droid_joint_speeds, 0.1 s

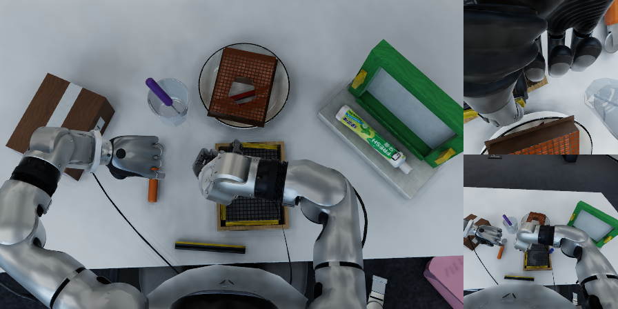R joints -69 -12 79 8 -90 -67 34, 311 -1 56, 84 -42 -34, 18 -38 91, 19, tips 7 -76 135, 5 -109 135, 13 -74 87, 27 -78 83, 40 -81 75. L joints -57 67 -76 21 69 -60 37, 254 161 59, 0 1 -100, 1 -100 -1, 30, tips -5 74 134, -6 117 133, 5 79 82, 19 82 79, 34 82 75. Camera 61 -6 947, 25 1 -97, 4 -100 0

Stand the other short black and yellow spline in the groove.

[-0.24, -0.15, -0.36, -0.31, 1.09, -0.32, 0.89, 0.74, 0.000, 0.000, 0.000, 0.000, 0.000, 0.000, 0.000, 0.000, 0.000, 0.000, 0.000, 0.000, 0.000, 0.000, 0.000, 0.00, 0.00, 0.00, 0.00, 0.00, 0.00, 0.00, 0.60, 0.000, 0.000, 0.000, 0.000, 0.000, 0.000, 0.000, 0.000, 0.000, 0.000, 0.000, 0.000, 0.000, 0.000, 0.000]
